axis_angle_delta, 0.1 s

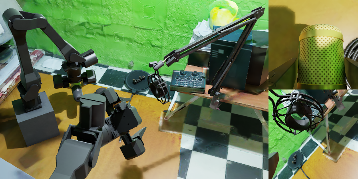R 237 -145 379, 87 38 -31, 12 -77 -63, 85. L 210 390 103, 5 39 -92, 98 -20 -3, 45. Camera -22 -620 927, 36 67 -64, 88 -47 0

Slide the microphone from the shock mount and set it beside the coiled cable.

right position: 0.0 0.0 0.0; rotation: 0.17 0.63 -0.76 0.1; gripper: 8.6
left position: -0.5 0.0 -3.6; rotation: 0.33 0.91 -0.26 0.5; gripper: 0.0
